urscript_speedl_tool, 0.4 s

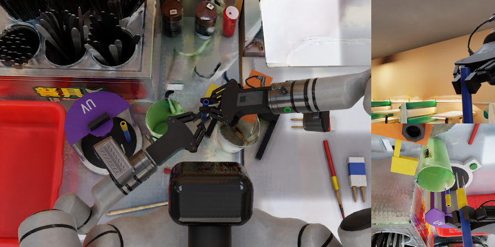R 40 887 343, -84 53 12, -14 0 -99, 11. L 37 954 344, 78 -17 60, 61 1 -80, 11. Camera 1220, 0 95 33, 100 0 0

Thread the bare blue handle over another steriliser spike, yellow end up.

speedl(in_tool([0.000, 0.001, 0.000, 0.00, 0.00, 0.00]), a=5) # right
rq_move(153) # right
speedl(in_tool([-0.002, 0.000, 0.000, 0.00, 0.00, 0.00]), a=5) # left
rq_move(255) # left
